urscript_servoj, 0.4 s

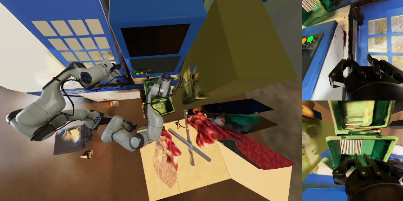R joints 80 -69 -77 -102 -63 91 -23, 532 -514 298, 14 7 -99, -48 88 0, 29. L joints 21 -25 -50 -120 14 145 -52, 547 -96 509, 76 3 -65, -11 99 -8, 58. Camera 173 -532 1161, 23 7 -97, 30 -95 0
servoj([1.3908, -1.2061, -1.3387, -1.7820, -1.0961, 1.5808, -0.4100]) # right
rq_move(171) # right
servoj([0.3717, -0.4321, -0.8711, -2.0930, 0.2524, 2.5377, -0.8991]) # left
rq_move(86) # left

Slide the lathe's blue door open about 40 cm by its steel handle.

servoj([0.4635, -0.3783, -0.9713, -2.0083, 0.3261, 2.4971, -0.9718]) # left
rq_move(87) # left
